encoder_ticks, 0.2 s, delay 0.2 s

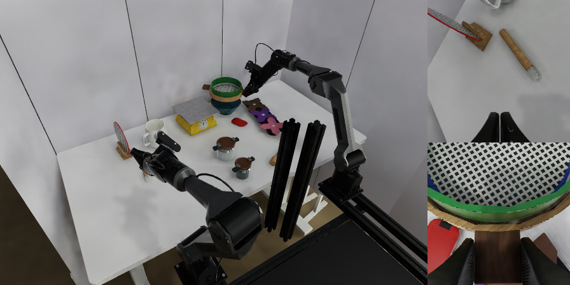R joints -5 124 -111 29 59 -58, 536 -254 122, 42 41 -81, 70 -72 0, 30. L joints 10 51 -36 -16 29 77, 280 323 181, 76 -1 -65, -55 -55 -63, 0. Camera -393 497 848, 64 -40 -66, -53 -85 0
1997,3459,781,2378,2720,1387,30,2160,2630,1638,1872,2375,2919,0

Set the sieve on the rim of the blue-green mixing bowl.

1992,3467,838,2405,2665,1349,0,2160,2630,1638,1872,2375,2919,0
